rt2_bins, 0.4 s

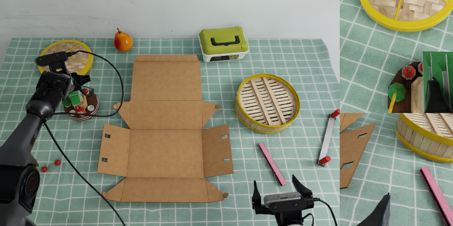R 171 -301 112, 92 -1 -39, 8 -97 21, 100. L 487 318 154, 58 20 -79, 31 -95 -2, 24. Camera 0 -3 851, 47 0 -88, 0 -100 0

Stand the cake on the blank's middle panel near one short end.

0 128 128 128 128 128 128 0 128 128 128 129 130 128 255
